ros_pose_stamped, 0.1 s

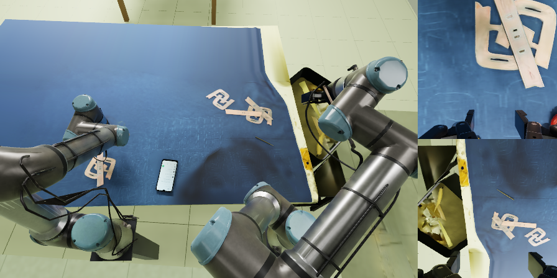R 375 -407 419, 46 1 -89, 0 100 2, 88. L 432 426 40, 0 0 -100, 13 99 0, 57. Camera -120 -37 1059, 49 0 -87, -1 -100 0
right_pose: {position: {x: 0.3751, y: -0.4069, z: 0.4193}, orientation: {x: 0.003, y: 0.971, z: 0.008, w: 0.238}}
right_gripper: {position: 0.0875}
left_pose: {position: {x: 0.4324, y: 0.4260, z: 0.0401}, orientation: {x: -0.067, y: -0.998, z: -0.001, w: 0.002}}
left_gripper: {position: 0.0567}

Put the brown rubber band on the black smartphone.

left_pose: {position: {x: 0.4966, y: 0.3830, z: 0.0279}, orientation: {x: -0.176, y: -0.984, z: -0.001, w: 0.002}}
left_gripper: {position: 0.0557}
